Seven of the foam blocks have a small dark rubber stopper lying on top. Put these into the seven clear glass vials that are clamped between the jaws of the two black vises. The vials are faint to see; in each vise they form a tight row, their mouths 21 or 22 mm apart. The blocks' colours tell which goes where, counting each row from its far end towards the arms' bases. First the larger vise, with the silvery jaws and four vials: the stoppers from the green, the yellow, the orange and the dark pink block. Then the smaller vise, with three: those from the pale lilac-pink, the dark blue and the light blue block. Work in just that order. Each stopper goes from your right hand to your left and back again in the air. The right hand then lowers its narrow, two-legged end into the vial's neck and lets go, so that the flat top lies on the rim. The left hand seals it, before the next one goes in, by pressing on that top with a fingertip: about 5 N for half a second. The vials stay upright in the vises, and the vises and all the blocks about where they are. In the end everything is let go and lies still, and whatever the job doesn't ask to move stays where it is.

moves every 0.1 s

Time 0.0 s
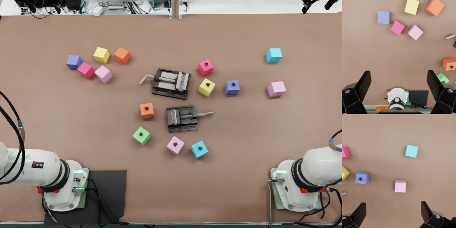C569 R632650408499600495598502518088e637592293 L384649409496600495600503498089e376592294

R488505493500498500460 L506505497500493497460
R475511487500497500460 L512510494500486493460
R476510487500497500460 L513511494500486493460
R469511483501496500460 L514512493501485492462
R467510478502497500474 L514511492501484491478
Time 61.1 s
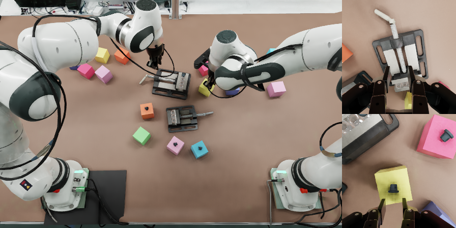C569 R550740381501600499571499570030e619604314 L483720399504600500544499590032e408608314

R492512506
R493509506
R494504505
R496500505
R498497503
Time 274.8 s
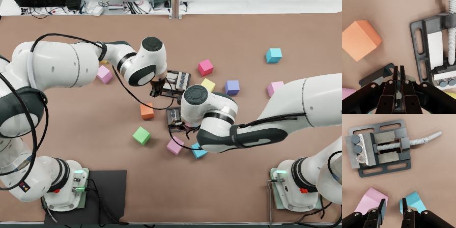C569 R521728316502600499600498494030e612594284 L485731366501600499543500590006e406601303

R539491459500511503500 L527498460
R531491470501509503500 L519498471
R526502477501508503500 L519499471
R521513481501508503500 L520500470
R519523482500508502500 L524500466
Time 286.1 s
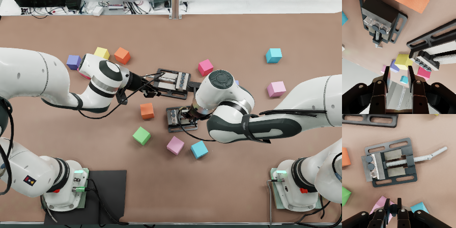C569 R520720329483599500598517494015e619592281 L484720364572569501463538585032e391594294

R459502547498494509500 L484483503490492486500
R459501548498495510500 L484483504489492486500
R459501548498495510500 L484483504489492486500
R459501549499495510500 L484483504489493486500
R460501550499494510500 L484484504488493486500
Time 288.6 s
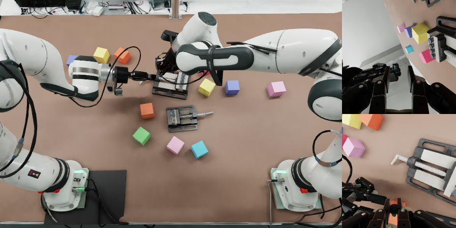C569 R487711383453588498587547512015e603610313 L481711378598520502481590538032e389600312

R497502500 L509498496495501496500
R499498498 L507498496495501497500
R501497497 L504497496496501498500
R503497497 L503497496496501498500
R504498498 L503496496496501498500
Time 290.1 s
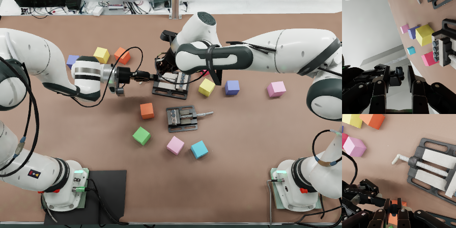C569 R486711382452588498587548513015e602611313 L483711377598517501483593534032e389601313

hold
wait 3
L504502499
L508503499501499500500
L508503500
L510504502
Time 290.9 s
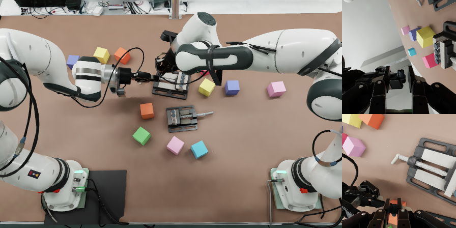C569 R486711382453588498587547513015e602610313 L484711376598517499484593534032e390601313

L510504504
L510505506
L510505508501497500500
L510505510502497500500
L509505510502496500500
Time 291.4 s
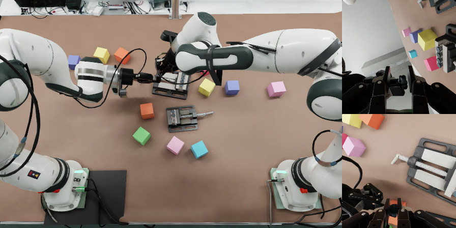C569 R486711382453588498587547513015e602610313 L487711374599517498485593534032e391602313

L509505511502496500500
L507505510502496501500
L506505510502496501500
L505504510502496501500
L504504509502496501500
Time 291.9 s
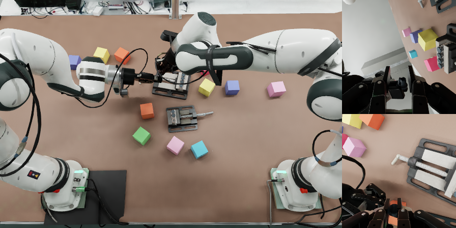C569 R486711383452588498587547513015e602610313 L488711375599517498485593534032e391602314

L504504509502496500500
L503504509501496500500
L503504507501497500500
L502503505
L501502503
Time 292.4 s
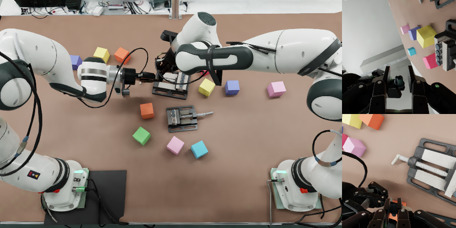C569 R486711383452588498587547513015e602610313 L489712377599517501484592535032e392603315

hold
hold
hold
hold
L499499500500500500479
L499499500500500500479
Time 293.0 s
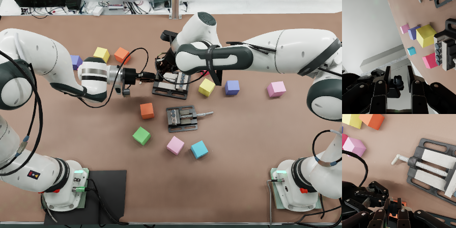C569 R486711383452588498587547513015e602610313 L489712377599517501484592535021e392603315

L499499500500500500481
hold
hold
hold
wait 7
R500501500500500500515
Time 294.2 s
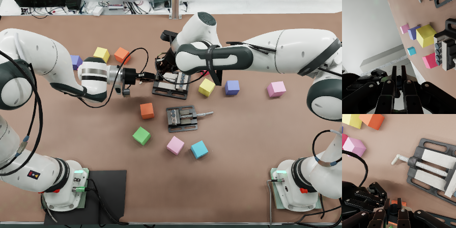C569 R486711383452588498587547513016e602610313 L489712377599517501484592535010e392603315

R500501500500500500515
R500501500500500500514
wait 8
R501498500
R502496500
R505491500
R508485500
R512479501
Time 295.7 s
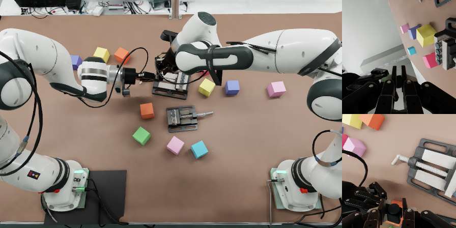C569 R486710383452588498587548513030e602610313 L489712377599517501484592535010e392603315

R515474501
R513476494499502494508 L500500499520504501500
R511480485497504487508 L500500499539507501500
R507485480497505481508 L500500498555510502500
R502487480499506478500 L500501498561511502500
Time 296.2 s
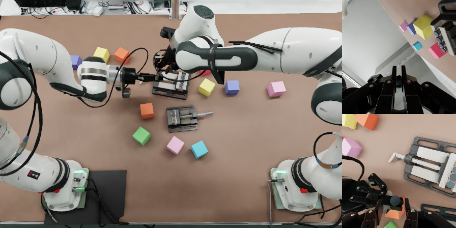C569 R488705380461592498592539507038e602608310 L489712378599517502486572568010e392603315

R500488482500507477500 L500501498563511502500
R500490485500507476500 L501500497564512502500
R501494494501505483500 L502500497565512502500
R500498504501503489500 L503500496565512502500
R501509510501501494500 L503500496546509501500
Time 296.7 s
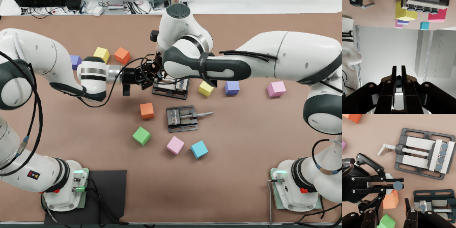C569 R486701372479598499598521501038e597609306 L488712378598517502498499600010e392603315

R504516512501500495500 L503499496526505501500
R504516511501500496500 L503499496512503500500
R502514509501500496500 L503499496505502500500
R501511509502500497500 L503499496503501500500
R500509509502500498500 L503499496
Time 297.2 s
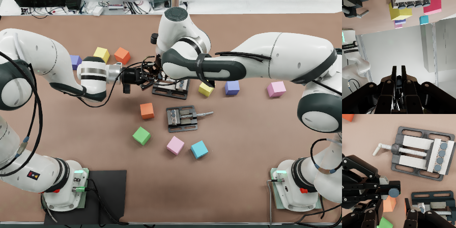C569 R487706373481598498598519500038e595611308 L488712378598518502501484599010e392603315

R500508509 L503499496
R500508508 L502499497
R500508508502500498500
R501508508502500498500
R501506507502500498500
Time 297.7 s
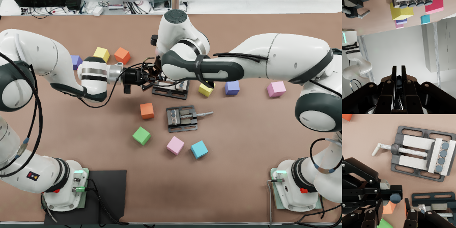C569 R487708373481598498598519500038e595612308 L489712377598518501502483598010e393602314

R501504507502500498500
R501502507503500498500
R501501507503500498500
R501501507503500498500
R501501507502499498500
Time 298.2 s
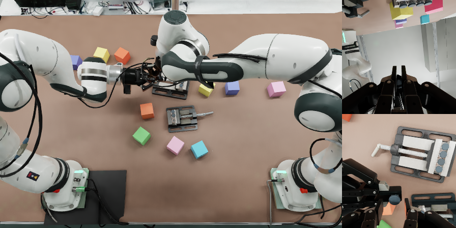C569 R487709374482598499598518500038e595613308 L489712377598518502501483599010e393602314

R501501506
R500501505
R500501504
hold
hold
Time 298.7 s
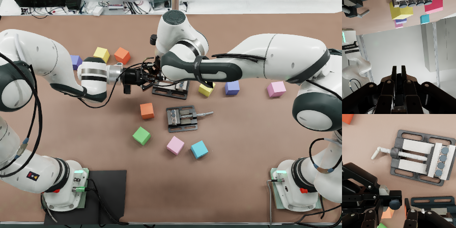C569 R486709375483598500598517501038e594613309 L489712377598517502501483599010e393602314

hold
R502499498
R502499498
R501499499
R501499499
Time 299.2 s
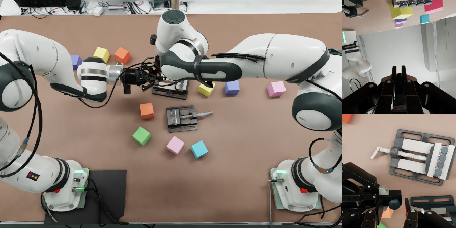C569 R487709375483599500599517501038e594614309 L489712377598517502501483599010e393602314

hold
hold
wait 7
R501499499500500500477
R501499499500500500477
R501499499500500500478
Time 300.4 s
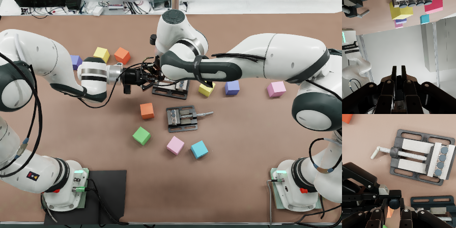C569 R487709375483599500599517501023e594614309 L489712377598517502501483599010e393602314

R501499499500500500492
hold
hold
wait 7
L500501501500500500521
L500501501500500500521
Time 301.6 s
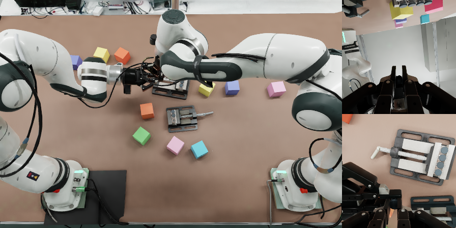C569 R487709375483599500599517501015e594614309 L489712377598517502501483599019e393602314

L500501501500500500519
L500501500500500500506
hold
hold
hold
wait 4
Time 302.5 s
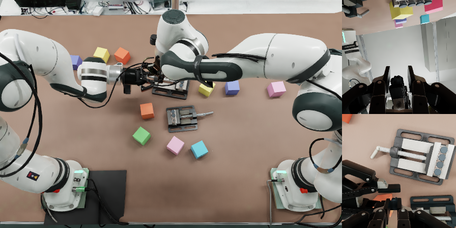C569 R487709375483599500599517501015e594613309 L489712377598517502501483599032e392602314

L495500500
L490499500
L476496499
L462494498
R504506488500500499500 L454492496501502504500
R510513475500499497500 L451489494502502509500
